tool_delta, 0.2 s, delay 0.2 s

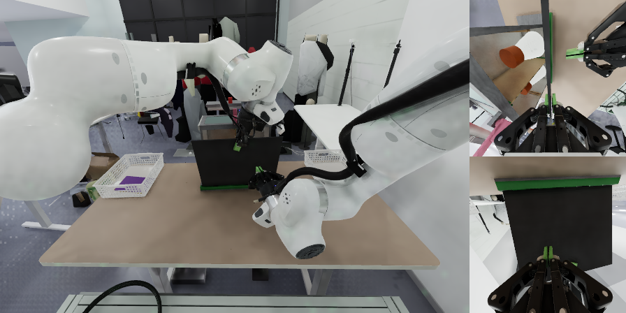R 74 393 618, -23 0 97, -97 0 -23, 0. L -3 301 644, -32 90 31, 1 33 -94, 5. Camera 547, -2 47 88, 100 4 0

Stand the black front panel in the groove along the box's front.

R500499504500500500501 L501501500501500500519
